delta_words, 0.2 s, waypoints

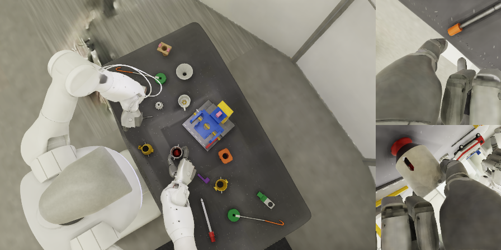R -59 1258 62, -34 70 63, -88 0 -48, 53, tips -53 -66 198, -51 -130 198, -23 -77 97, -4 -81 91, 15 -88 82. L -299 1255 223, -19 97 15, 20 18 -96, 32, tips -44 78 197, -44 119 197, -21 75 100, -1 76 94, 18 83 84. Camera 1322, 0 99 16, 100 0 0

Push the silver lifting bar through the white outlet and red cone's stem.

R right 0 tipaway 0 close 43i500500500 L left 2 down 3 tipaway 1 cw 2 close 1i500500500
